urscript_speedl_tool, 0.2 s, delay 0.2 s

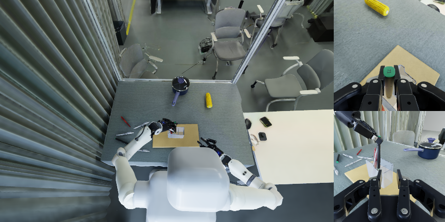R 217 1071 331, -68 17 72, 73 0 68, 33. L 44 1056 455, 67 62 41, 61 -14 -78, 15. Camera 1259, -1 88 47, 100 2 0

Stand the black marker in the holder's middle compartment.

speedl(in_tool([0.000, 0.000, 0.000, 0.00, 0.00, 0.00]), a=5) # right
rq_move(158) # right
speedl(in_tool([-0.052, -0.009, 0.039, 0.00, 0.00, 0.00]), a=5) # left
rq_move(255) # left
